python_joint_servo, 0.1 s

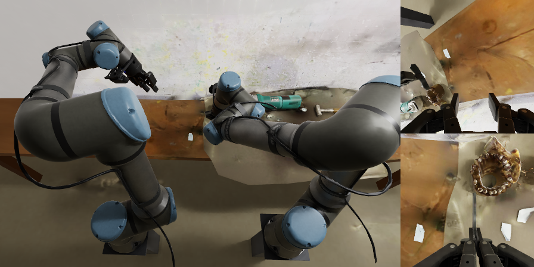R joints -47 -101 -120 -40 88 34, 477 -48 79, 17 7 -98, 16 -99 -5, 5. L joints -70 -100 -97 -84 66 -135, 550 247 204, -6 -42 -90, 38 83 -41, 51. Camera -134 1 953, 52 3 -85, 3 -100 -1
right.servo_j([-0.814, -1.763, -2.097, -0.690, 1.536, 0.597])
right.gripper.move(0.005)
left.servo_j([-1.220, -1.753, -1.695, -1.471, 1.156, -2.352])
left.gripper.move(0.051)

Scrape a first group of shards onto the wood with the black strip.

right.servo_j([-0.938, -1.646, -2.166, -0.745, 1.555, 0.342])
right.gripper.move(0.000)
left.gripper.move(0.050)
